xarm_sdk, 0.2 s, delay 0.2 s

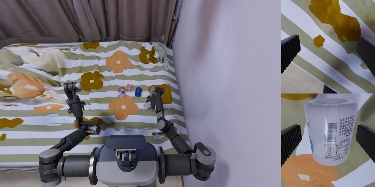R 640 -166 38, 12 27 -95, -89 -39 -23, 72. L 458 424 262, -6 3 -100, 65 -76 -6, 74. Camera -135 -39 1487, 53 -3 -84, -2 -100 3
right.set_servo_cartesian([639.7, -166.4, 38.4, -166.7, 11.4, -63.7])
right.set_gripper_position(824)
left.set_servo_cartesian([458.5, 423.8, 262.0, -176.6, 1.4, 40.3])
left.set_gripper_position(846)

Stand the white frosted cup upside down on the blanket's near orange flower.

right.set_servo_cartesian([639.9, -167.4, 33.0, -166.8, 11.3, -64.0])
right.set_gripper_position(850)
left.set_servo_cartesian([458.3, 423.8, 262.0, -176.6, 1.4, 40.3])
